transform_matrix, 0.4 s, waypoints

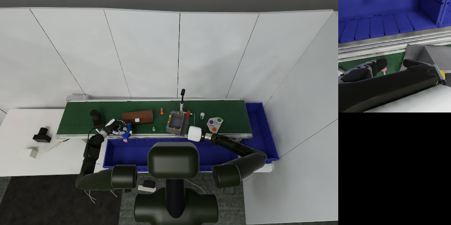R 357 -125 67, 43 10 -90, 9 98 15, 28, tips -5 124 171, -8 170 177, -15 118 112, -34 121 109, -54 124 107. L 377 322 133, -10 -86 -49, 99 -4 -12, 22, tips 5 131 166, 8 174 170, 20 125 109, 38 127 108, 58 129 106. Camera -161 9 1270, 51 2 -86, -1 -100 -2
right matrix: -0.900 0.089 0.426 0.357 0.144 0.985 0.098 -0.125 -0.411 0.149 -0.899 0.067; gripper: 0.028; thumb: -0.005 0.124 0.171; index: -0.008 0.170 0.177; middle: -0.015 0.118 0.112; ring: -0.034 0.121 0.109; little: -0.054 0.124 0.107
left matrix: -0.088 0.991 -0.096 0.377 0.500 -0.039 -0.865 0.322 -0.861 -0.124 -0.493 0.133; gripper: 0.022; thumb: 0.005 0.131 0.166; index: 0.008 0.174 0.170; middle: 0.020 0.125 0.109; ring: 0.038 0.127 0.108; little: 0.058 0.129 0.106

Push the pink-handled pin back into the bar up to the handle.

right matrix: -0.900 0.094 0.426 0.358 0.149 0.984 0.099 -0.126 -0.410 0.153 -0.899 0.068; gripper: 0.034; index: -0.008 0.169 0.176
left matrix: -0.082 0.993 -0.081 0.381 0.581 -0.018 -0.813 0.334 -0.809 -0.114 -0.576 0.128; gripper: 0.000; thumb: 0.005 0.130 0.167; index: 0.008 0.173 0.170
